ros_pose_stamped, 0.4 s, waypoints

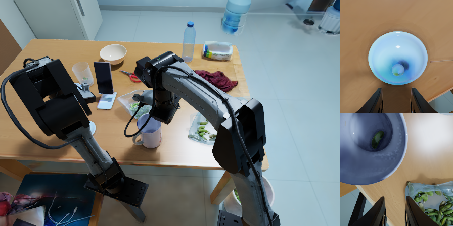R 236 123 150, 10 -3 -99, 99 -13 10, 23. L 163 476 90, 0 0 -100, -45 -89 0, 31. Camera -124 -6 698, 57 19 -80, 32 -95 0
right_pose: {position: {x: 0.2361, y: 0.1231, z: 0.1497}, orientation: {x: 0.753, y: 0.656, z: 0.026, w: 0.045}}
right_gripper: {position: 0.0227}
left_pose: {position: {x: 0.1633, y: 0.4760, z: 0.0902}, orientation: {x: 0.973, y: -0.233, z: 0.000, w: 0.001}}
left_gripper: {position: 0.0306}

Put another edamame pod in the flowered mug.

right_pose: {position: {x: 0.3206, y: -0.0260, z: 0.1220}, orientation: {x: 0.745, y: 0.625, z: 0.060, w: 0.225}}
right_gripper: {position: 0.0169}
left_pose: {position: {x: 0.1632, y: 0.4760, z: 0.0902}, orientation: {x: 0.973, y: -0.232, z: 0.000, w: 0.001}}
left_gripper: {position: 0.0319}
